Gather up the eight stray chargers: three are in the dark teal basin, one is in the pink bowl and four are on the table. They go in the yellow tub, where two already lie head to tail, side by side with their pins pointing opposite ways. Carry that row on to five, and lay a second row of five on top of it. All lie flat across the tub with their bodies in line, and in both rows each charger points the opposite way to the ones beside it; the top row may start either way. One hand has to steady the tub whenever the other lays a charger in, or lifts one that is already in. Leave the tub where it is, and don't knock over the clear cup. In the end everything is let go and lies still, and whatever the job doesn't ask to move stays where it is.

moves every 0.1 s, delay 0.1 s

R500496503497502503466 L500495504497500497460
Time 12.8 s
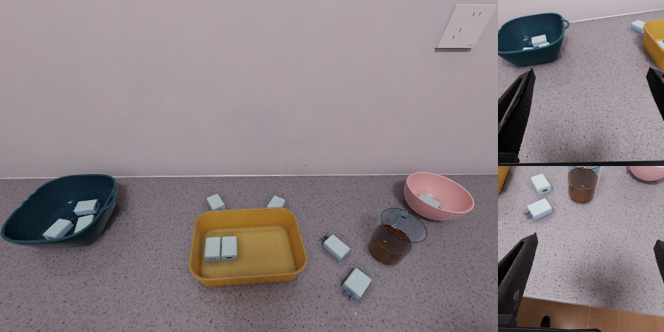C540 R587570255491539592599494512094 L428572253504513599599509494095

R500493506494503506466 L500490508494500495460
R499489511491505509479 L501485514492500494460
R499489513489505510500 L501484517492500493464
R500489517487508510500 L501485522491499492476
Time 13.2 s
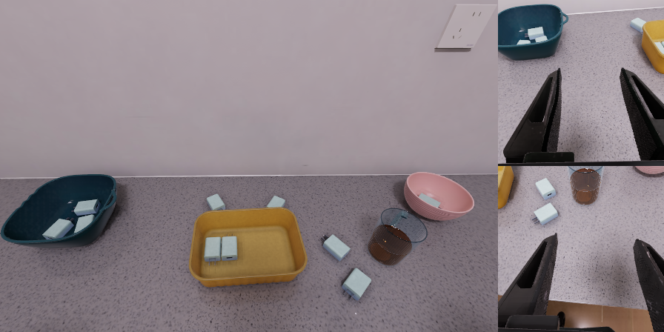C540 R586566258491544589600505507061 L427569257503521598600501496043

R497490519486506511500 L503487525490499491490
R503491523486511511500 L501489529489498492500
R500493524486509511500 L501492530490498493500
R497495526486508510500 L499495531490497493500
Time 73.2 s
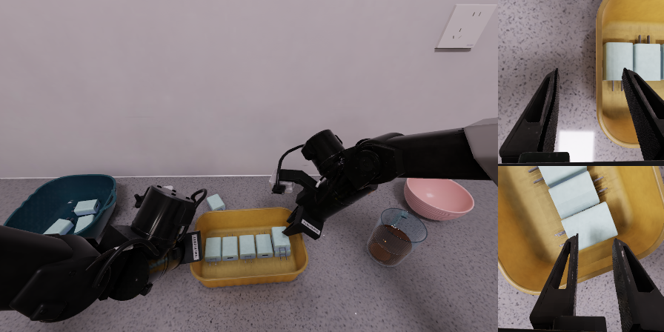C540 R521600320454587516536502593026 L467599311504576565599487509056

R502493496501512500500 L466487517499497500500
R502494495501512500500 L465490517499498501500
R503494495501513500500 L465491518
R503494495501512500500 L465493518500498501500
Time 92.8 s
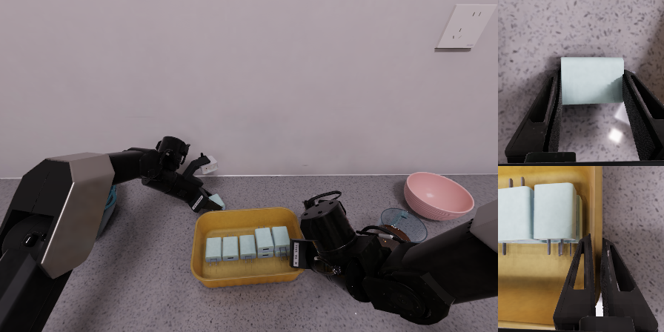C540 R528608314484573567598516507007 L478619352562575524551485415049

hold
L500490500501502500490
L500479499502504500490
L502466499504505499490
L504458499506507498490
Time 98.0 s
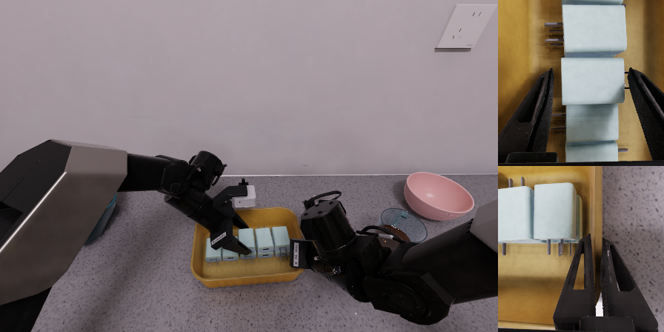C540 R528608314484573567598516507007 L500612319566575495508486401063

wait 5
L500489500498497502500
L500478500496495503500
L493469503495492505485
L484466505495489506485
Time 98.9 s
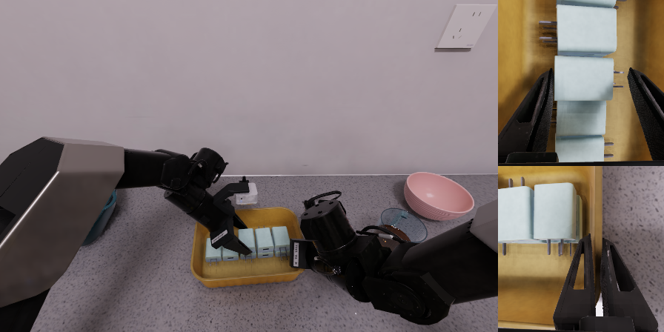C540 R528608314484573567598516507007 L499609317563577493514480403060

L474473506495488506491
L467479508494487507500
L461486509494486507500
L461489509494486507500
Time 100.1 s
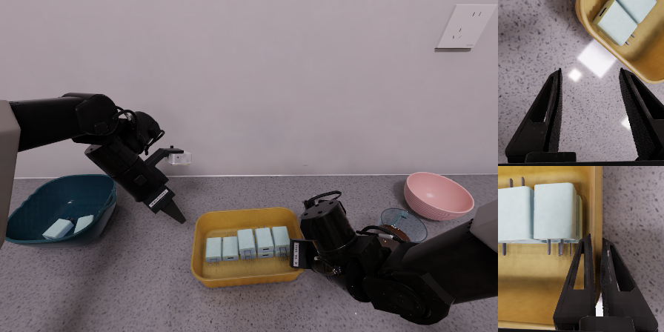C540 R528608314484573567598516507007 L461596323539592500569470434049

L459499507497485506500
L459500507497484506500
L459500506497484506500
L459500506497485506500
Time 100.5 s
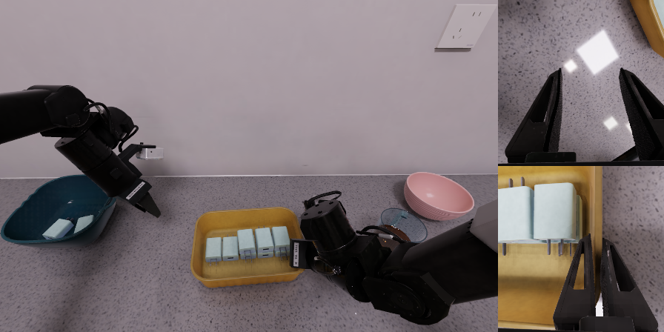C540 R528608314484573567598516507007 L446595325531595503584474452049

L459500506498484506500
L459500506498484506500
L459500506499484506500
L459500507499484506500
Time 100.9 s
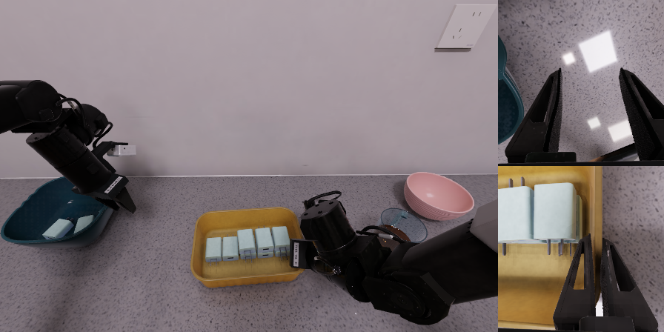C540 R528608314484573567598516507007 L431595327522597505594480472049

L460500506499484506500
L460501506500484506500
L459503506501484505500
L459504505502484505500
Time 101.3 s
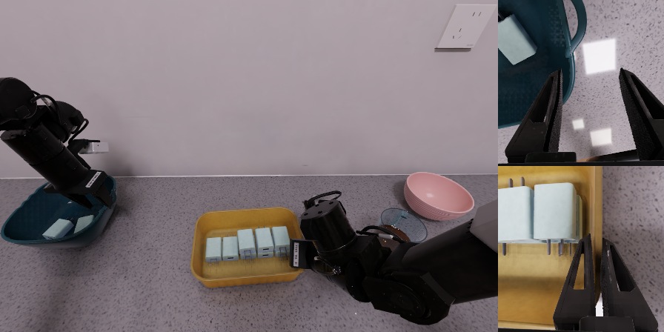C540 R528608314484573567598516507007 L418595329513599508599487491049

L461510505501484505500
L467513503500485505500
L478511502499490503500
L485513500500492502500
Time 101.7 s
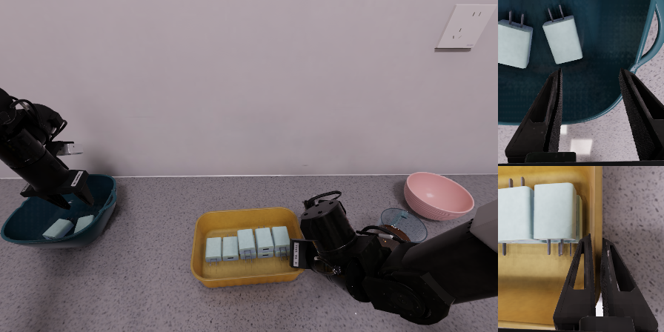C540 R528608314484573567598516507007 L404598331504599512599495512049

L487515501501491503500
L489513498500491503500
L491510499500493502500
L494508500500495501500
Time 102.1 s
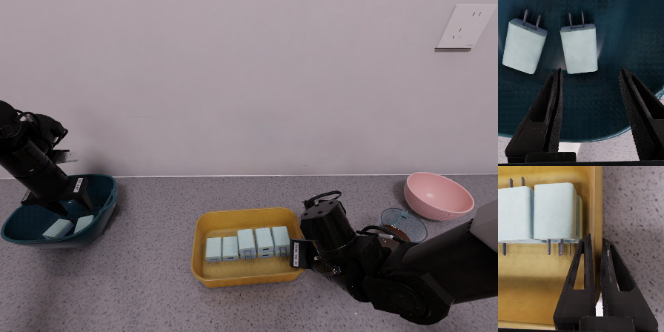C540 R528608314484573567598516507007 L399604332499599512597498525049

L495507500501496501500
L496507499501497502500
L496507498500497502500
L497506499500496501500
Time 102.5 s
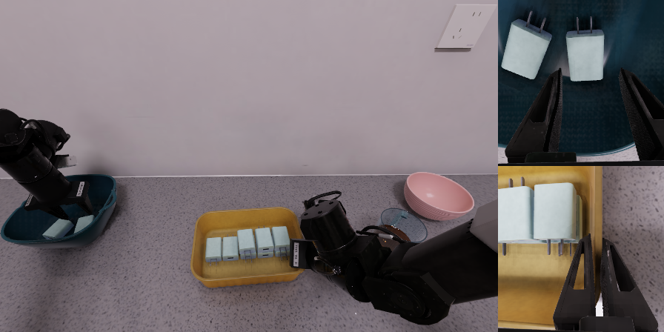C540 R528608314484573567598516507007 L398607332497599513595499530049

L497506500501497501500
L497504500
L498501499
L498499500
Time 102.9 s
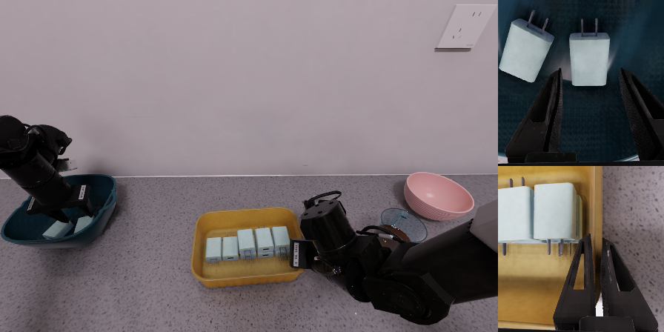C540 R528608314484573567598516507007 L398609331495599513595500532049

L498498500
L498499500
L498499500
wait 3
L499503500502500500500
L499506500504500501500
L500507498504500502500
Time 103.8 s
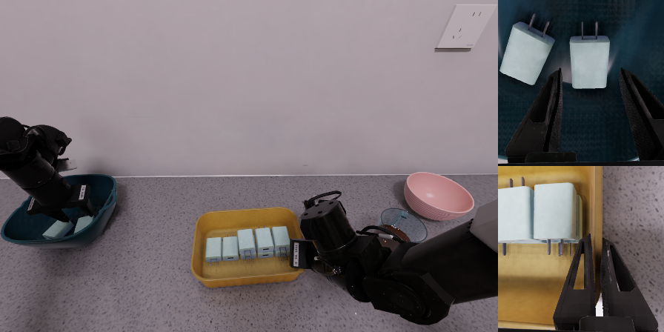C540 R528608314484573567598516507007 L397610332495599515595500532049

L500507498503500501500
L501507498
L501508499
L501508499
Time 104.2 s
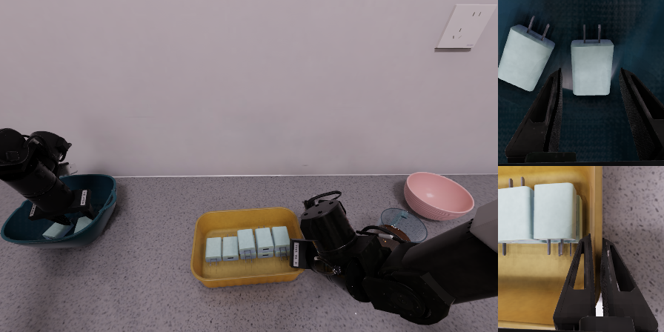C540 R528608314484573567598516507007 L397612332493598519595500533049

L501508500
L501508500
L501509500
L501509499
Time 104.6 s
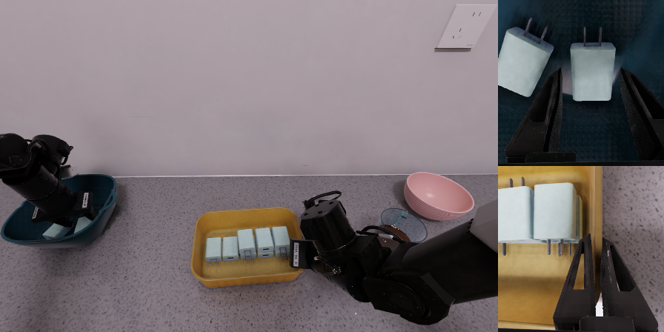C540 R528608314484573567598516507007 L397615332493598520595500533049

L501506499
L501503499
L501501500500500500460
L501501500500500500460
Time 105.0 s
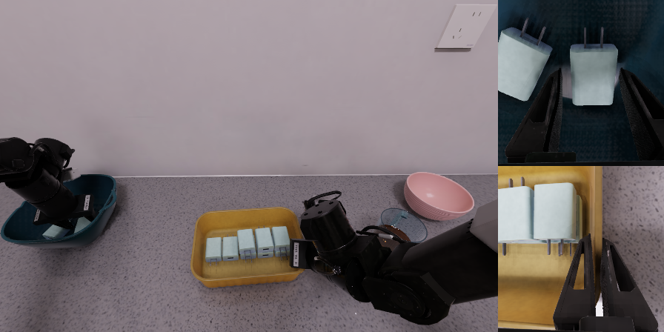C540 R528608314484573567598516507007 L397616332493598519595500533049

L501501500500500500466
L500501500500500500467
L500501500500500500467
hold
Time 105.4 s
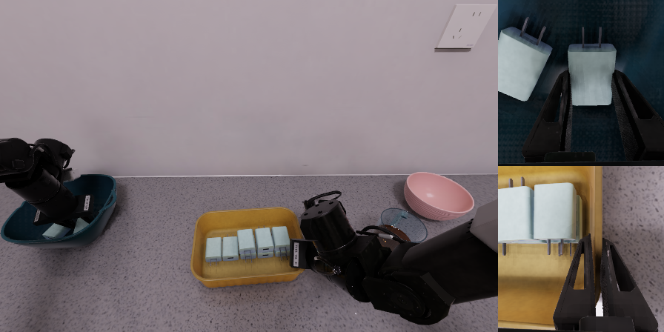C540 R528608314484573567598516507007 L397616332493598520594500533034

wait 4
L500489500
L500478500500501500490
L502467500
L503459503502503500490
L508458502502503500490
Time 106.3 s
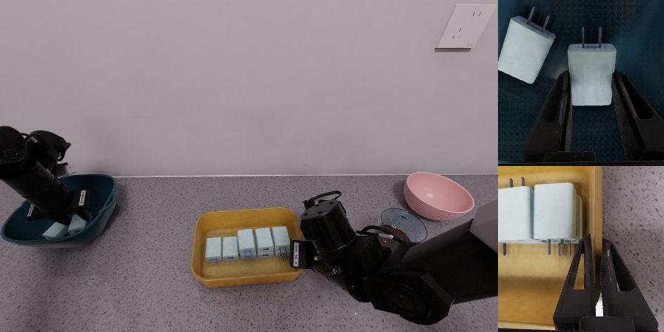C540 R528608314484573567598516507007 L397609330494598517595501532034

L511460501501503500490
L520465499501503500490
L526469499502503501490
L533477497501503501490
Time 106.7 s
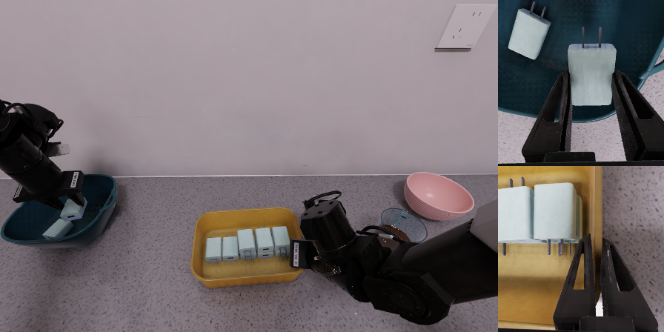C540 R528608314484573567598516507007 L402596330494598518596500529034

L536484496501503500490
L539492495500504499490
L539496493500504500490
L539498494500504500490
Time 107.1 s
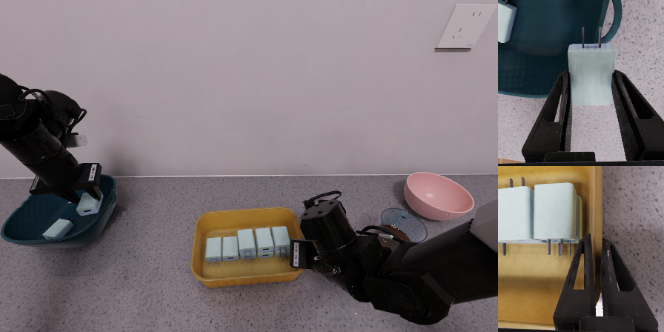C540 R528608314484573567598516507007 L416591329494598519596500526034

L540498493500504500490
L539498494500503500490
L539498493500503500490
L539498494501504500490
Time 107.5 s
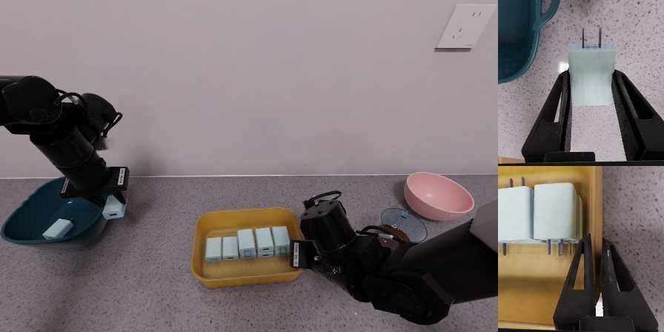C540 R528608314484573567598516507007 L430591326495598519597501524034

L540497494501504500490
L540497494500504500490
L539498493500504500490
L539499494500503500490
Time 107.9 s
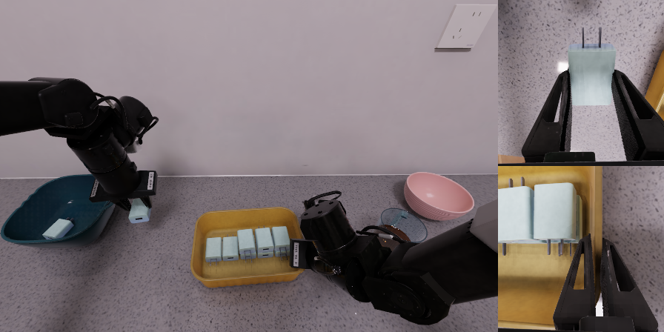C540 R528608314484573567598516507007 L445591324495598519598501520034

L539500494500503500490
L540501494500504500490
L539502493500504500490
L539502494500504500490
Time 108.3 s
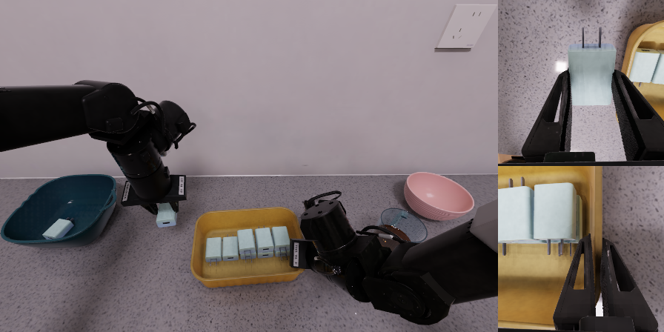C540 R528608314484573567598516507007 L460591321496598520599501517034

L539503494500504500490
L538504494500504500490
L537505494500503500490
L534507495500503500490
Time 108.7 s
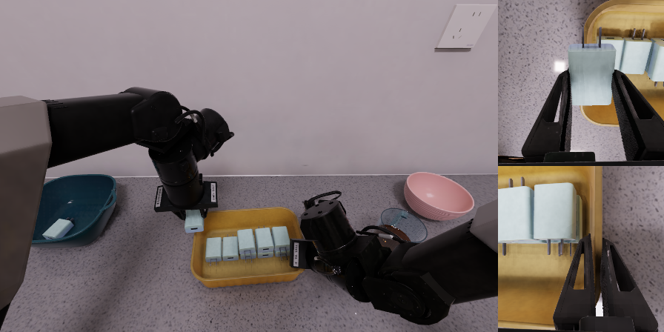C540 R528608314484573567598516507007 L474593319496598520599501514034

L531509495500504500490
L519506496
L515506497
L514507498501501500490
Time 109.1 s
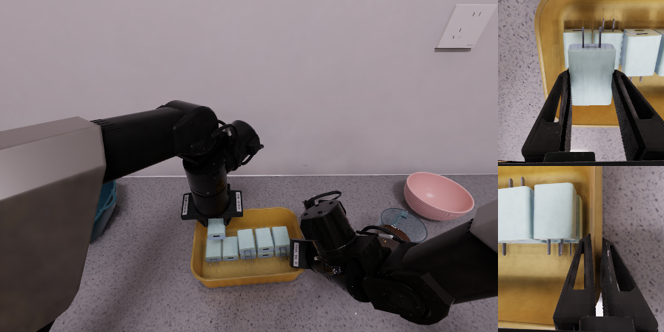C540 R528608314484573567598516507007 L484596318497598519599501510034

L513506498
L509508497500502500490
L505509498
L504509498
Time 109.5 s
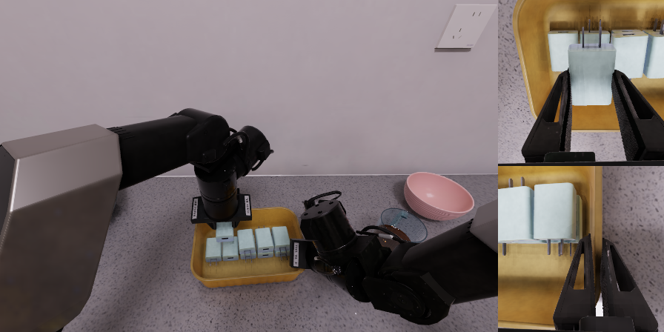C540 R528608314484573567598516507007 L488599318498598521600500509034

L504507498
L501506499
L500506500
L498506500
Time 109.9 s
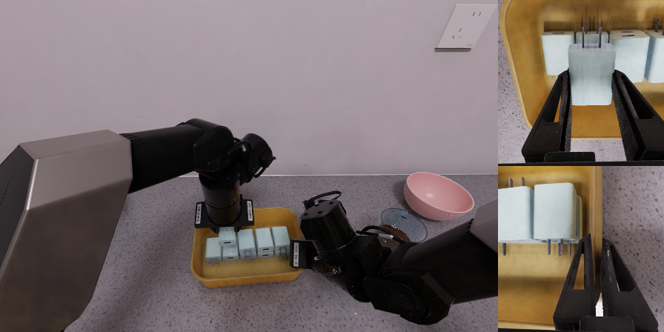C540 R528608314484573567598516507007 L489602317498598520600500509034

L498505501
hold
hold
L500497500
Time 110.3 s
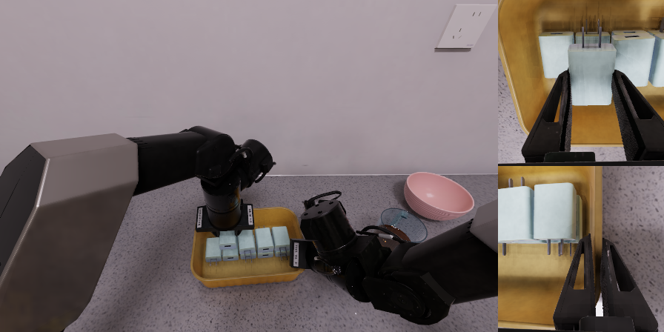C540 R528608314484573567598516507007 L489604317498598520600501509034

L500497500
L500498500
hold
hold
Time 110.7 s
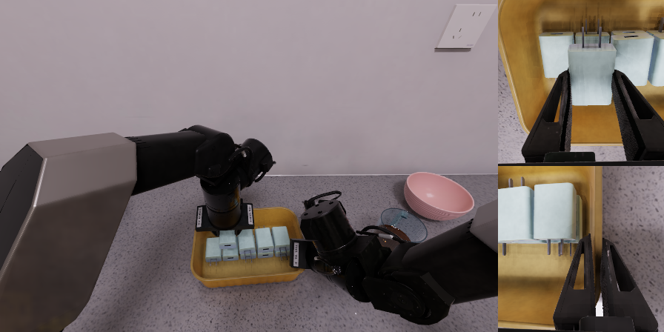C540 R528608314484573567598516507007 L489604317498598520600501508034

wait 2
L499502500500501500490
L498504500
L499506501
L500508501
L500506501
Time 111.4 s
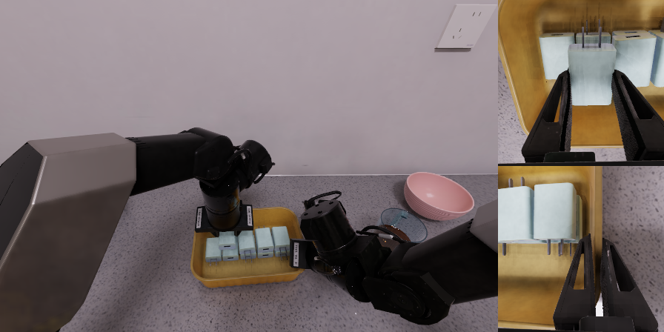C540 R528608314484573567598516507007 L489605317498598521600500507034

L500506500
L501507501
L501508500
L500507500
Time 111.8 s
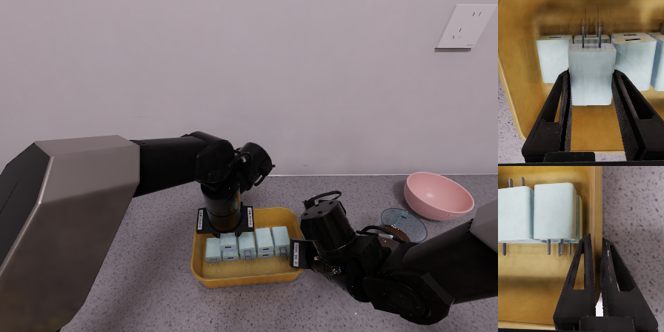C540 R528608314484573567598516507007 L489606318498598521600500507034

L500506500
L500504500500500500514
L500503500500500500509
L500502500500500500507
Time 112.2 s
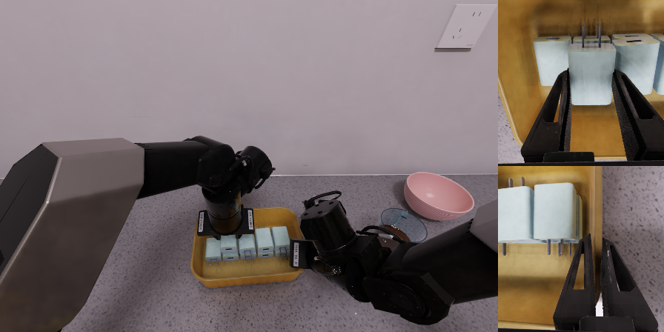C540 R528608314484573567598516507007 L489608317498598521600500507039

hold
L500502500
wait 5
L499489500500497500500
L499478500499495500500
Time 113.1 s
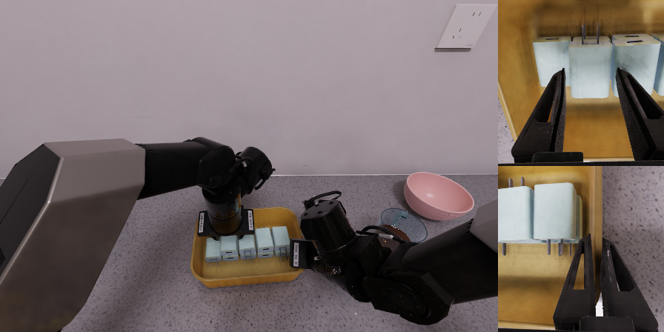C540 R528608314484573567598516507007 L489608317498598520600501508043

L490474503500492499517
L480475505501490499517
L467482504499489500510
L463488505499489500500
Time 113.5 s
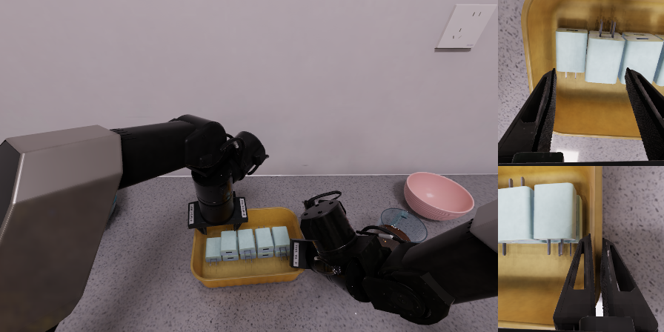C540 R528608314484573567598516507007 L484600318496598519598501518059

L461491505500488500500
L462494504499488500500
L462495504499489499500
L461496504500489500500
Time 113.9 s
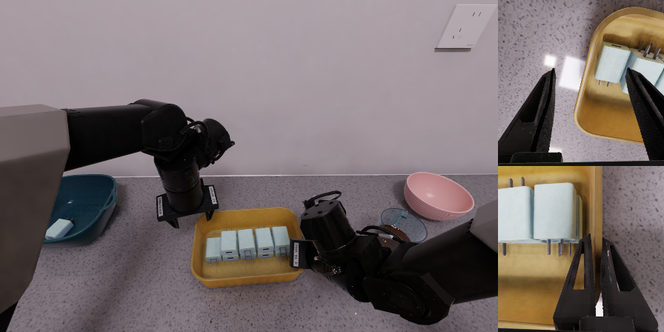C540 R528608314484573567598516507007 L469597320493598517594501533060

L460496503500488500500
L461497503500488500500
L461497504500488500500
L462498504499488500500
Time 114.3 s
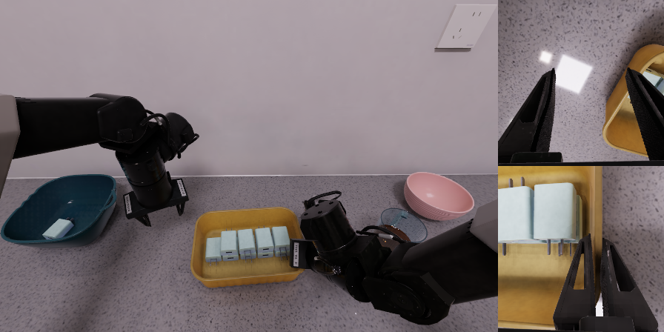C540 R528608314484573567598516507007 L454596321490598516588501547060

L462498504500488500500
L461499504500489500500
L461498504500489500500
L461499504500488501500
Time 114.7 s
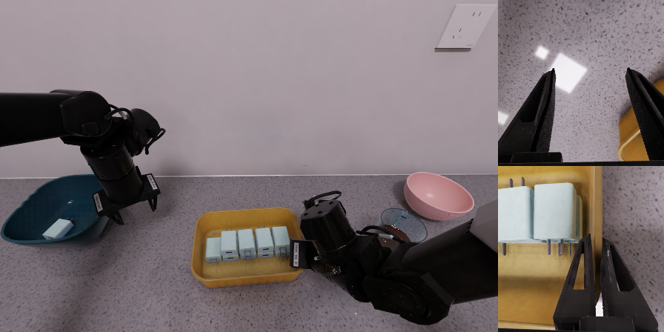C540 R528608314484573567598516507007 L439595323488598514580502559060

L461499504500488501500
L461499504500488500500
L461500504501488500500
L461501504501488501500
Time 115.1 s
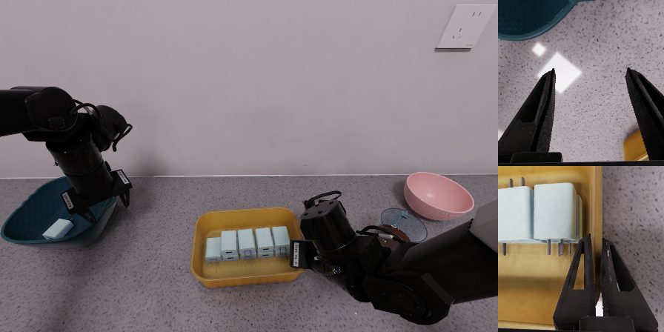C540 R528608314484573567598516507007 L424595324485598512570502571060

L462501504500488501500
L462500504500488501500
L461502504501489501500
L461502504501489501500
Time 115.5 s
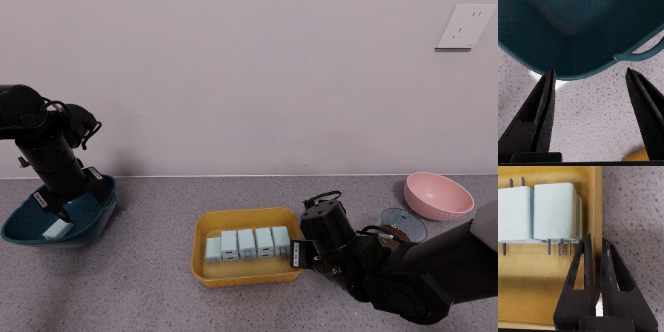C540 R528608314484573567598516507007 L410595325482598510559503581060

L462504504501488501500
L463506505501488501500
L465509504501489501500
L467511503501489501500
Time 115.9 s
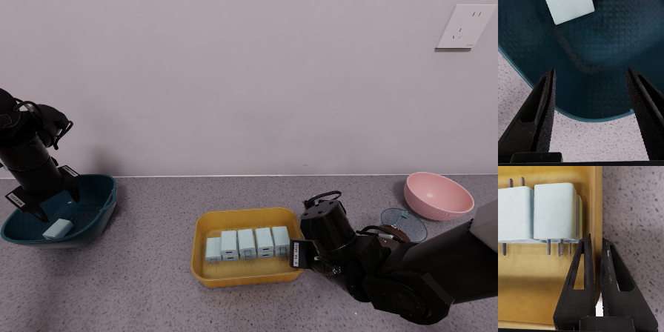C540 R528608314484573567598516507007 L395597327479597508546502589060

L480507501500493500500
L484508501500493500500
L485510502501492501500
L487509502501493501500
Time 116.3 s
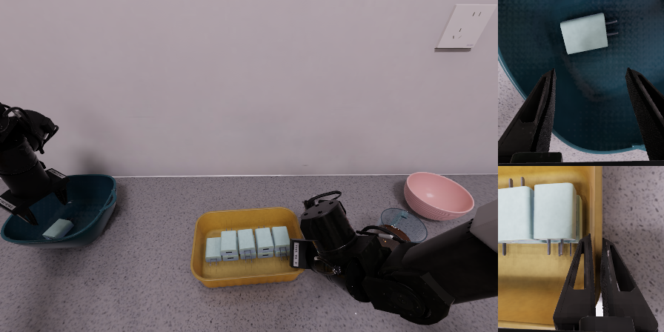C540 R528608314484573567598516507007 L387600328478597507536502593060

L490511501501493501500
L492510501501493501500
L493510499500494501500
L495508499500496500500
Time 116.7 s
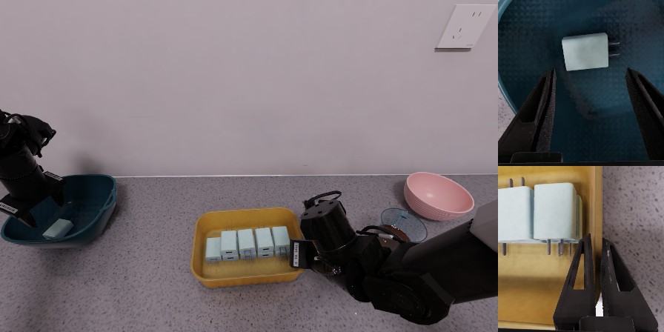C540 R528608314484573567598516507007 L384604329476597507527500596060

L497508499500497500500
L497508500500496500500
L498508500500496500500
L498508500500496501500
